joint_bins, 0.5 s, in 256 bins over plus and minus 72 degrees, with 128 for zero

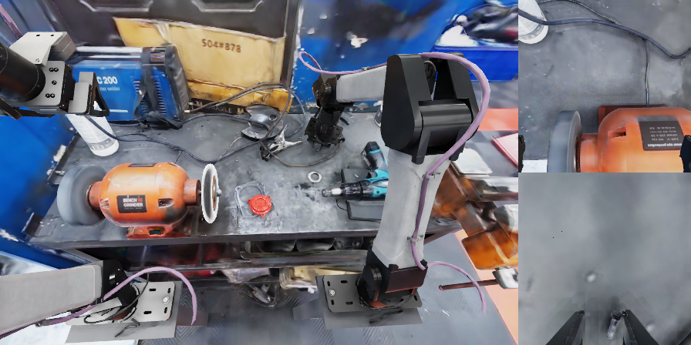R joints 5 124 86 -43 5 33, 436 -234 21, 17 -7 -98, -46 -89 -1, 20. L joints 12 74 90 -79 6 11, 271 300 303, 45 -1 -89, -1 -100 1, 90. Camera -50 0 563, 57 -5 -82, -4 -100 3

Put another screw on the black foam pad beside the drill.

128 128 128 128 128 128 58 128 128 128 128 128 128 255
